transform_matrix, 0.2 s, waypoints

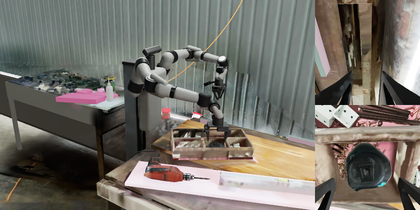R 579 -239 113, -2 0 -100, 87 49 -1, 84. L 399 303 158, 5 0 -100, 8 100 1, 38. Base. Camera 1028 -1627 827, -47 81 -34, 86 50 0
right matrix: -0.493 0.870 -0.016 0.579 0.870 0.494 0.004 -0.239 0.011 -0.012 -1.000 0.113; gripper: 0.084
left matrix: -0.995 0.081 0.053 0.399 0.082 0.997 0.002 0.303 -0.052 0.006 -0.999 0.158; gripper: 0.038
base: 0.000 0.000 0.000

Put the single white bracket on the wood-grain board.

right matrix: -0.370 0.929 0.012 0.571 0.928 0.370 -0.033 -0.244 -0.035 -0.001 -0.999 0.148; gripper: 0.073
left matrix: -0.995 0.082 0.053 0.400 0.082 0.997 0.002 0.303 -0.052 0.006 -0.999 0.158; gripper: 0.040
